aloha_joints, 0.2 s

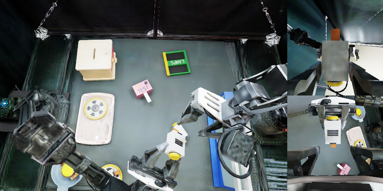R joints 11 -15 4 8 66 -62, -108 -85 329, -24 51 -82, 33 84 43, 60. L joints -37 44 -9 122 106 -90, -158 -44 276, 60 -55 58, 34 83 44, 40. Camera -201 28 784, 36 2 -93, 4 -100 -1
[-0.639, 0.770, -0.149, 2.132, 1.842, -1.572, 0.62, 0.194, -0.260, 0.074, 0.140, 1.150, -1.089, 0.94]

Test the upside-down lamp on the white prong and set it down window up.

[-0.632, 0.758, -0.152, 2.145, 1.846, -1.572, 0.00, 0.192, -0.254, 0.080, 0.154, 1.137, -1.089, 0.95]
